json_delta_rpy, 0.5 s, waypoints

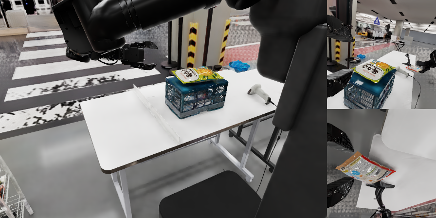R 159 -692 56, 27 -74 -62, 21 -58 78, 57. L 440 203 356, 25 -93 -27, -26 21 -94, 63. Camera -361 584 660, 74 -39 -55, -47 -88 1

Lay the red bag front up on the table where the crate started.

{"right": {"position": {"x": 12.1, "y": -27.8, "z": -49.2}, "rotation": {"roll": -3.5, "pitch": -1.0, "yaw": -2.4}, "grip": 0.61}, "left": {"position": {"x": 0.1, "y": 0.0, "z": 0.2}, "rotation": {"roll": -0.1, "pitch": 0.1, "yaw": 0.0}}}
